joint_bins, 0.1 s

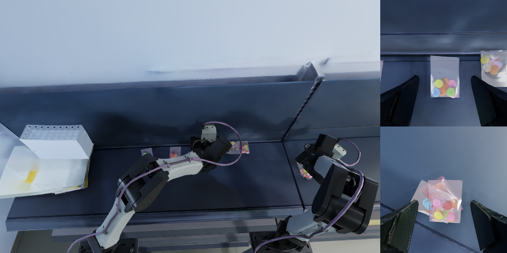R joints -31 90 42 -8 17 24, 267 -511 31, 30 -51 -80, -87 -49 -1, 81. L joints -55 131 91 -11 -41 -39, 387 -69 37, 82 0 -58, -1 -100 -1, 80. Camera -89 15 914, 57 -2 -82, -5 -100 -1

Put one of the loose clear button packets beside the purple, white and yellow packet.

128 128 128 128 128 128 238 128 130 126 133 128 128 238
